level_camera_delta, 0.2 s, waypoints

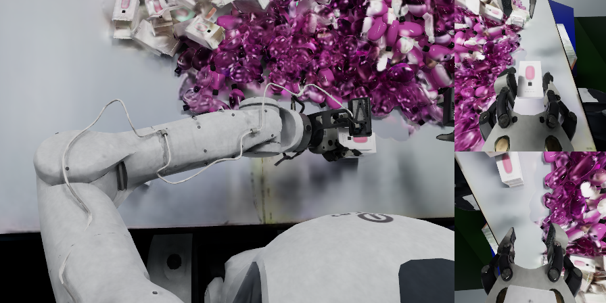R 569 688 185, -33 94 5, 15 0 99, 65. L 379 716 149, 94 35 2, 2 0 -100, 51. Camera 852, 14 98 16, 99 -14 0

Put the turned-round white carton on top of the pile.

R500500500500500500499 L528506502500500500498
